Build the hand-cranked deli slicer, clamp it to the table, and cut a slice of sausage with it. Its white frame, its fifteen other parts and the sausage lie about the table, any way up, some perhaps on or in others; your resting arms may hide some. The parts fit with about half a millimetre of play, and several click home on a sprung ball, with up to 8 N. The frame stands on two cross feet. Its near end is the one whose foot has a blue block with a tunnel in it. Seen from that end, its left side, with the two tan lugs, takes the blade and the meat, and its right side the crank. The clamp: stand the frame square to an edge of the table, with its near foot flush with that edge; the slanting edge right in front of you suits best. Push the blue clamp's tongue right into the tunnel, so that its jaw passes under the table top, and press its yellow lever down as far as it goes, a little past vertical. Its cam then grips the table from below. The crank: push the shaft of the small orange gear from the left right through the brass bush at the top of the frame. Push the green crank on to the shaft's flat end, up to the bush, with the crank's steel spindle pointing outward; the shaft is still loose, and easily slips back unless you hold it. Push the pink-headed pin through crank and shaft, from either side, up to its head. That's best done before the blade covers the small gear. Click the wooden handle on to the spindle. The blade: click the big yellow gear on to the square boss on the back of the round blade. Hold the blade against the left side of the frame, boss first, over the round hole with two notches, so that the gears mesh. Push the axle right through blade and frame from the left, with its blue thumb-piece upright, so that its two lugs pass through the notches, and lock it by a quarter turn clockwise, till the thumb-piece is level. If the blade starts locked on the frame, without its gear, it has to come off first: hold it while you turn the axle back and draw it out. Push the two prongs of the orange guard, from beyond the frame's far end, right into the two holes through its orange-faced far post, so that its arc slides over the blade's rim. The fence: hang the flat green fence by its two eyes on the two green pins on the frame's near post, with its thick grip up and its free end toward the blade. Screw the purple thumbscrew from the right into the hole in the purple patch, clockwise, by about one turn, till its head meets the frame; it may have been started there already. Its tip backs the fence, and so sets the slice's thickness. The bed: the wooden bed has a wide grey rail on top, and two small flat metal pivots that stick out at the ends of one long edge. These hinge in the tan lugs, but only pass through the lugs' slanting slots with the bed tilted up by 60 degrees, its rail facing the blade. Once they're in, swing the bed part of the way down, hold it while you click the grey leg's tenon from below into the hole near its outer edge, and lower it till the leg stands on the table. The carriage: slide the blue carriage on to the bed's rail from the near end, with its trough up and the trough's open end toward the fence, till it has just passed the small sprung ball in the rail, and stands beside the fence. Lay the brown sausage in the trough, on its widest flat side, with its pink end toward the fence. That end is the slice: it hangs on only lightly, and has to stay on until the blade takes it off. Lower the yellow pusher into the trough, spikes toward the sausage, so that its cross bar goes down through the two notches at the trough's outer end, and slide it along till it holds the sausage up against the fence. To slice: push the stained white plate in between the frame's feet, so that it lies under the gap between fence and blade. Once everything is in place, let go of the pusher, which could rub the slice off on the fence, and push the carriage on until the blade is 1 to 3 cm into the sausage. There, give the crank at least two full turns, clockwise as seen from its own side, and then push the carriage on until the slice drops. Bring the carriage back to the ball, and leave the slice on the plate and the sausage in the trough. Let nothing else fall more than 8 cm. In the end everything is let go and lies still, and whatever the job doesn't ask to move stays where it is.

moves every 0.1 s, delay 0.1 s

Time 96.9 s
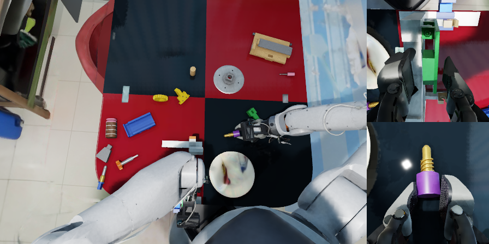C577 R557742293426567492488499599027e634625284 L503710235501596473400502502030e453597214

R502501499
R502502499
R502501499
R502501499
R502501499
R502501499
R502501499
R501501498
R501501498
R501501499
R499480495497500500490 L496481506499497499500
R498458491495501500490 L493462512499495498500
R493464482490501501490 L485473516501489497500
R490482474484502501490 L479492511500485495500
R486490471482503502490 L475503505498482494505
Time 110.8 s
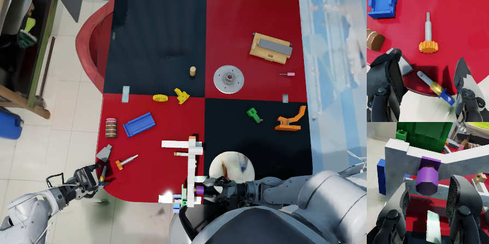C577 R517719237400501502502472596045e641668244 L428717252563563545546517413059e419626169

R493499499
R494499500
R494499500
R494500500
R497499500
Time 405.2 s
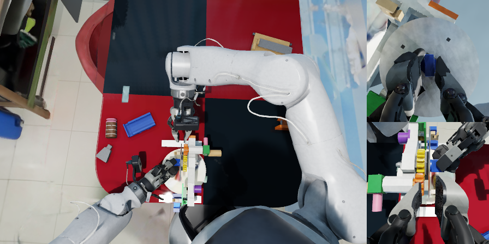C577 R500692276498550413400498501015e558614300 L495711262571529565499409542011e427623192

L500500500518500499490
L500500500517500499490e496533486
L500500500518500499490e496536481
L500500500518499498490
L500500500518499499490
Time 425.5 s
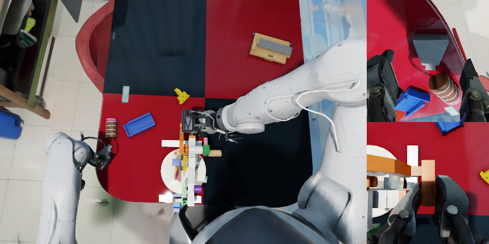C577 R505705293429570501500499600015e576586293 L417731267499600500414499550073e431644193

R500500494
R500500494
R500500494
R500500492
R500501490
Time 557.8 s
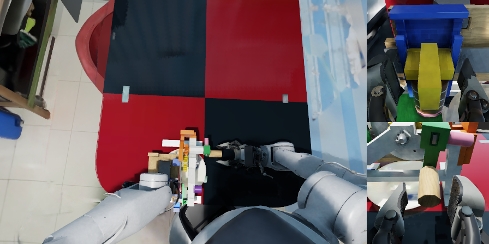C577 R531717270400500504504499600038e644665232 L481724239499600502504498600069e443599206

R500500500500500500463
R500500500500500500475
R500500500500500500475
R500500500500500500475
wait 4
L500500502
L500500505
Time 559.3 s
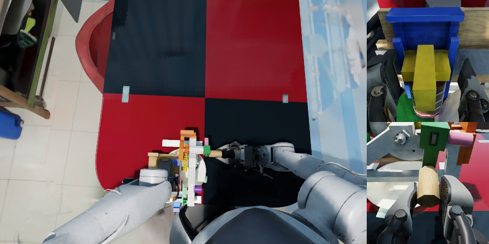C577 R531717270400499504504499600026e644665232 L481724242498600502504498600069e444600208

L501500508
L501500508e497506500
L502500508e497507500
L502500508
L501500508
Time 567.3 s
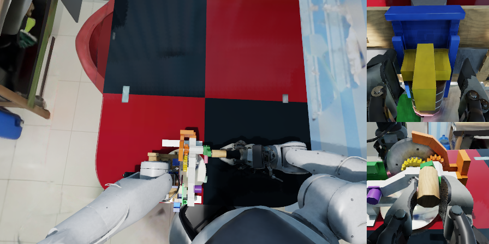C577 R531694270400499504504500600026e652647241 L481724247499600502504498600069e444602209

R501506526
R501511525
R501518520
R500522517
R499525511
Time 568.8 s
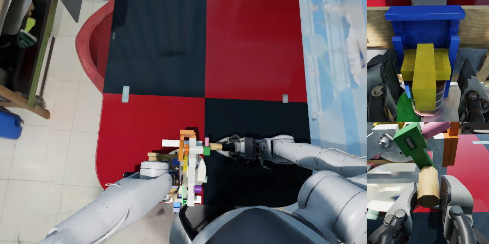C577 R532716276400499504504498600026e645661246 L481724247499600502504498600069e444602209

R500502491
R500502492
R500502493
R500501493
R499501492
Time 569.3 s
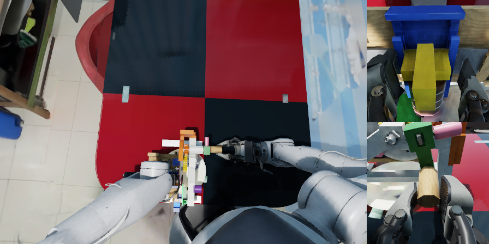C577 R532717273400500504504498600026e645661245 L481724247499600502504498600069e444602209

R499501493
R500501496
R500501498
hold
hold
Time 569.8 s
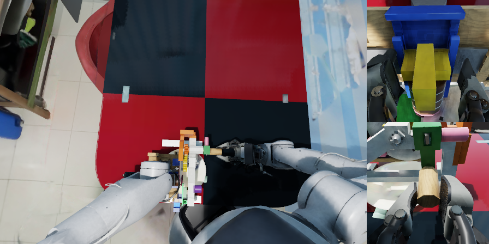C577 R531717272400499504504499600026e645661244 L481724247499600502504498600069e444602209

R499500499
R498500499
hold
R500500500
hold
R501500500
R502500500
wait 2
R501500501500500500514
hold
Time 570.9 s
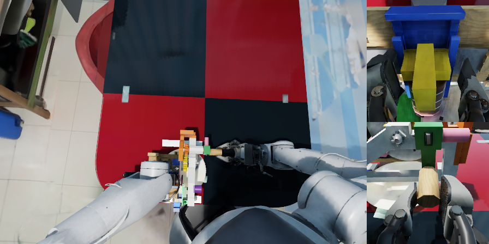C577 R531717272400499504504499600027e645661244 L481724247499600502504498600069e444602209

R501500500500500500496
R500500500500500500488
R500500501500500500492
R500500501
hold
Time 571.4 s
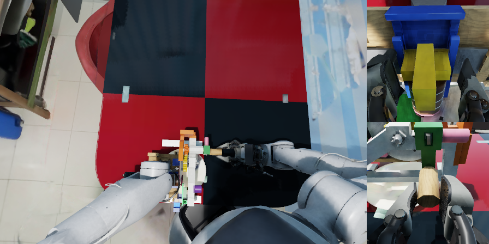C577 R531717271400499504504499600026e646661244 L481724247499600502504498600069e444602209

hold
R504500500500500500519
R507500500500500500519
R520504498500500499512
R532507497
R534510496
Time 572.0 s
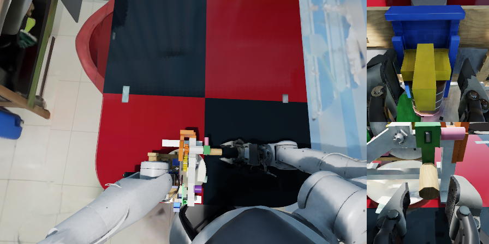C577 R538717271400498504504499600044e647658244 L481724247499600502504498600069e444602209

R522507497
R514511497
R510515496
R509516496
R506512497
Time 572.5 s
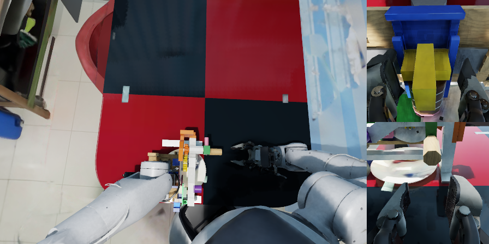C577 R547723270400499504504499600044e648657244 L481724247499600502504498600069e444602209

R505510498
R504508498
R503506498
R502505498
R502505498
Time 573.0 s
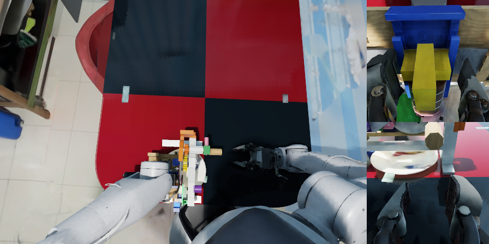C577 R549726269400500504504499600044e647659243 L481724247499600502504498600069e444602209

R503506498
R503505498
R501503498
R500501498
hold
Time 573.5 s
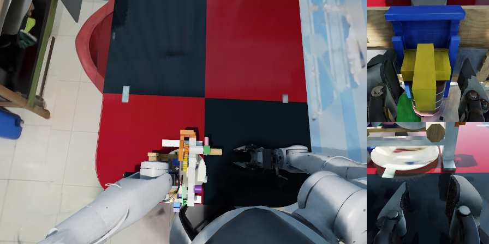C577 R550728269400500504504499600044e646660242 L481724247499600502504498600069e444602208

hold
L500498505504501500500
L501497509507501500500
L501496510508500499500
L501496510508500499500
L500497509506500499500
L501498508503500500500
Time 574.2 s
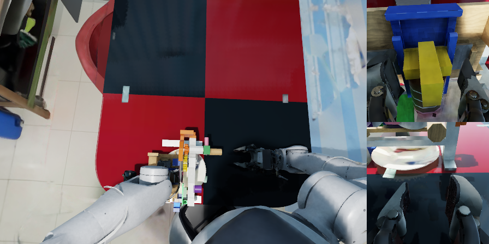C577 R550728268400500504504499600044e646660242 L481723251499599514505486599069e443601207

L501499508
L501499509
L500499508
L501500508
L501500509
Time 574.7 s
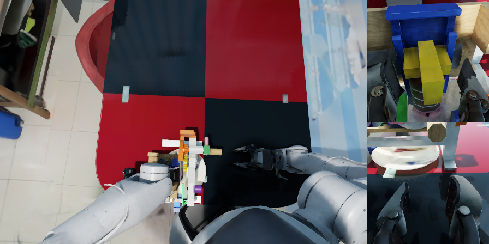C577 R550728268400500504504499600044e646660242 L481723253499599514505486599069e443602208

L501499510
L501498510
L501499509
L501500508
L501500507
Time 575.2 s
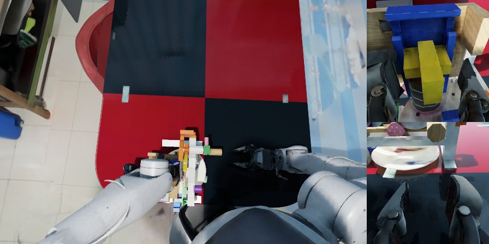C577 R550728268400500504504499600044e646660242 L481723257499599515504485599069e444602209

L501500505
L501499504
L501499504
L501499504
L501499504
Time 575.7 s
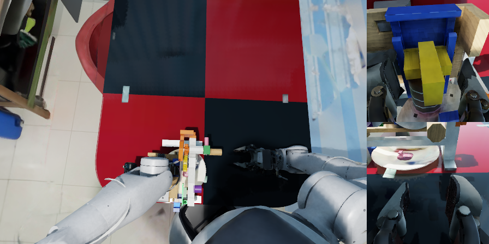C577 R550728268400500504504499600044e646660242 L481723257499599514505486599069e445603210

L501499504
L501499504
L501499504
L501500499494500499500
L501501495486500500500
L501501491490499500500
L501501488
L499501480
L498502477
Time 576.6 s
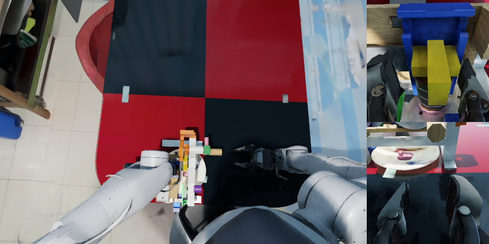C577 R550728268400500504504499600044e646660242 L482723252499600503504497600069e445603210

L499502475e488502490
L499502475e487503489
L502502483
L502502485
L500502484
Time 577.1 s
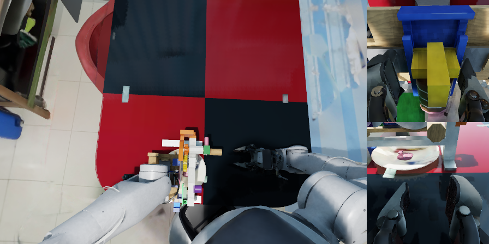C577 R550728268400500504504499600044e646660242 L481724245499600503504497600069e441602207

L500502483
L499501489
L499501491
L499501491
L499501490
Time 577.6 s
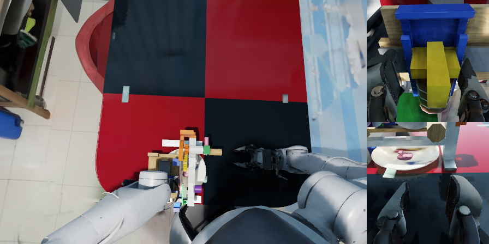C577 R550728268400500504504499600044e646660242 L481724240499600502504498600069e440602205

L499501491
L499501490
L499501491
L500501493
L500500496
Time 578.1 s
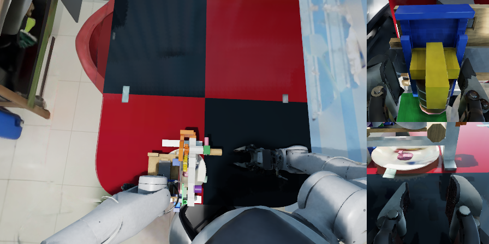C577 R550728268400500504504499600044e646660242 L481724237499600502504498600069e439601204

L500500497
L500500497
L500501497
L500501497
L499501497
L499501497
L500500497
L500500498
L500500498
L500501498
L500501498
L500500498
L500500498
L500501498
L500501498
L500500498
L500500498
L500501498
L500501498
L500500498
L500500498
L500501498
L500501498
L500495501499501501515
L500490504499501501515
L499470506500500501510
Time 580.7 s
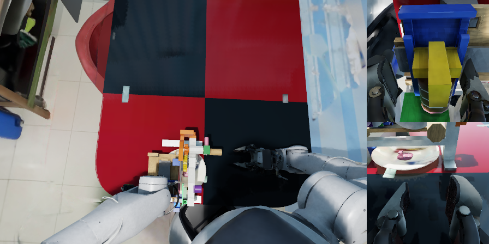C577 R550728268400500504504499600044e646660242 L481722237499600501505499600082e439598202

L497453504
L484450505
L471455505e485477461
L461463505e482485459
L457469505
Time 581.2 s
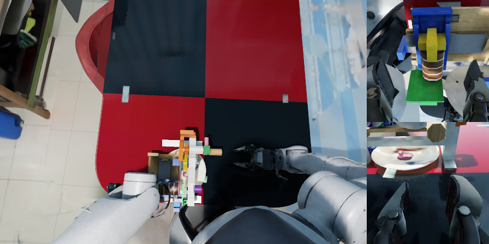C577 R550728268400500504504499600044e646660242 L473703237498600500505501600084e437588192

L472482504
L490494503
hold
hold
hold
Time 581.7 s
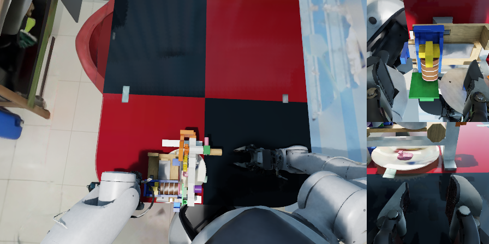C577 R550728268400500504504499600044e646660242 L464697238498600501504499600084e433586183

hold
hold
hold
hold
hold
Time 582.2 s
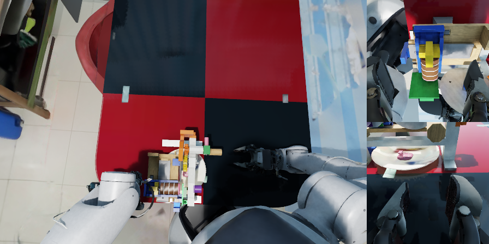C577 R550728268400500504504499600044e646660242 L464697238498600501504499600084e433586183

hold
hold
hold
hold
hold
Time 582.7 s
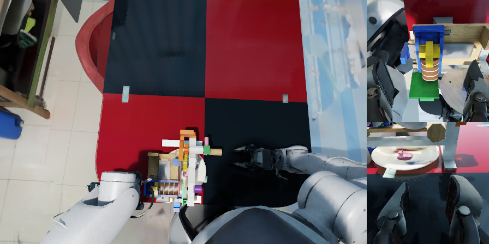C577 R550728268400500504504499600044e646660242 L464697238498600501504499600084e433586183

done
